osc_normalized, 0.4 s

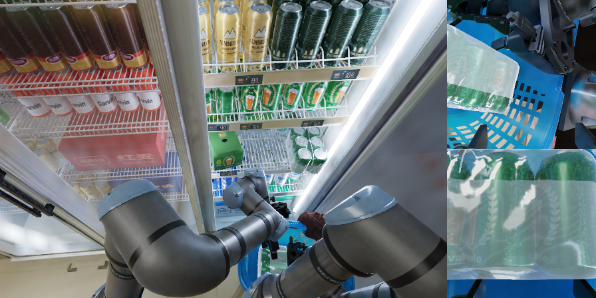R 272 -284 -205, 3 28 -96, 99 -12 0, 87. L 283 -173 -39, -73 -20 -65, -62 -20 76, 87. Camera 73 2 890, 60 0 -80, -1 -100 0

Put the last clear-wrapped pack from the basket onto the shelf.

[0.002, 0.025, 0.003, 0.018, 0.001, -0.019, -1.00, -0.004, 0.010, -0.010, -0.007, -0.015, -0.028, -1.00]
